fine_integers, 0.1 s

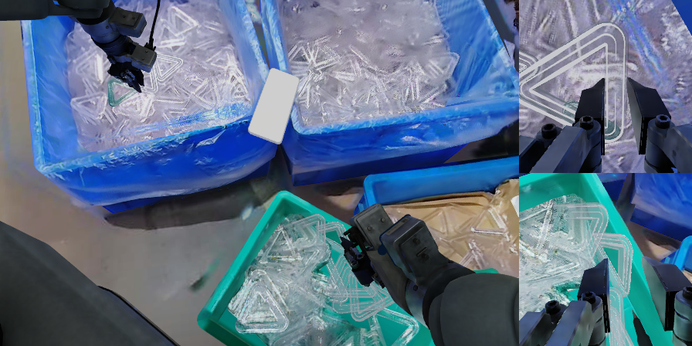R 376 -236 558, 27 47 -84, 94 -33 12, 25. L 456 357 350, 3 -9 -99, -94 -34 0, 16. Camera 159 -218 1208, 31 23 -92, 59 -80 0
37599,-23608,55752,-22632,-16686,-7562,2528,45621,35712,34986,25253,-17620,1239,1559

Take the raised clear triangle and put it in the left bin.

37731,-23661,55584,-22591,-16669,-7486,2561,45735,35859,34876,25291,-17614,1214,0
